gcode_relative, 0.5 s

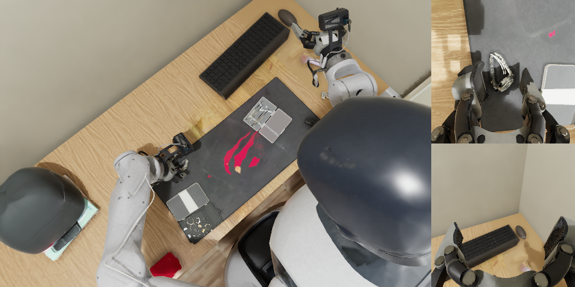R 450 -391 351, 93 -37 -4, -37 -93 0, 121. L 434 128 26, -10 -49 -86, -99 7 8, 47. Camera 158 216 1197, 22 -19 -96, -66 -76 0

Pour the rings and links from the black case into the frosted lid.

T1 G91 G1 X0.1 Y0.0 Z0.3
T2 G91 G1 X-38.8 Y12.6 Z21.8 A-0.3 B-2.2 C-2.0 S28.0
